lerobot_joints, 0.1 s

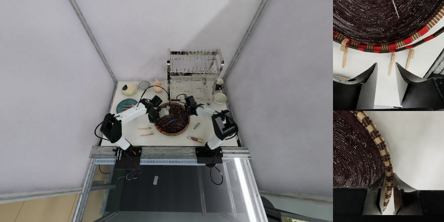R joints 25 94 51 -16 8 10, 326 -174 46, 52 9 -85, 21 -98 3, 14. L joints -40 91 68 -55 8 37, 228 116 110, 7 -24 -97, -98 -21 -2, 34. Camera -190 -4 979, 50 2 -87, 1 -100 -2
{"right_j1.pos": 25.0, "right_j2.pos": 94.0, "right_j3.pos": 51.0, "right_j4.pos": -16.3, "right_j5.pos": 8.4, "right_j6.pos": 10.2, "right_grip.pos": 16, "left_j1.pos": -39.9, "left_j2.pos": 91.3, "left_j3.pos": 68.0, "left_j4.pos": -54.9, "left_j5.pos": 7.9, "left_j6.pos": 37.4, "left_grip.pos": 38}

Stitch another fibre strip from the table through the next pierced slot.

{"right_j1.pos": 25.1, "right_j2.pos": 94.4, "right_j3.pos": 51.1, "right_j4.pos": -17.5, "right_j5.pos": 8.7, "right_j6.pos": 10.5, "right_grip.pos": 0, "left_j1.pos": -35.7, "left_j2.pos": 85.9, "left_j3.pos": 64.2, "left_j4.pos": -59.1, "left_j5.pos": 11.9, "left_j6.pos": 48.2, "left_grip.pos": 38}
